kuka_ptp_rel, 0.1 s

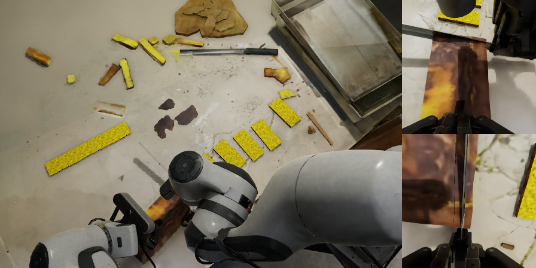R joints 70 12 -22 -145 25 145 13, 263 8 41, -22 0 -98, 21 -98 -4, 17. L joints 80 30 -80 -163 -6 160 82, 323 144 59, -13 -52 -84, -96 -14 24, 1. Camera 233 58 943, 24 -19 -95, -61 -79 0

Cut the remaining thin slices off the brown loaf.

R: PTP_REL {A1 -1.43, A2 -0.63, A3 0.69, A4 -1.11, A5 3.99, A6 1.12, A7 -4.78}
R: GRIP(0.0)
L: GRIP(0.5)
